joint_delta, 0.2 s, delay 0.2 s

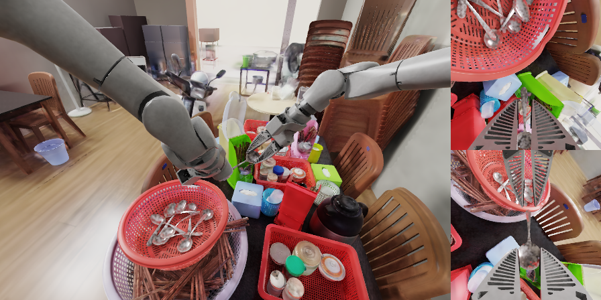R joints 64 -40 -137 -77 37 27 45, 604 -79 322, 12 54 -83, 73 52 44, 41. L joints -81 26 142 -132 64 -17 -42, 536 32 307, 62 -18 -76, 72 51 47, 25. Base. Camera 53 25 746, 81 1 -58, 1 -100 1

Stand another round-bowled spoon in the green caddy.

R515512499497420521466459 L494507494513444478522501 B500500500
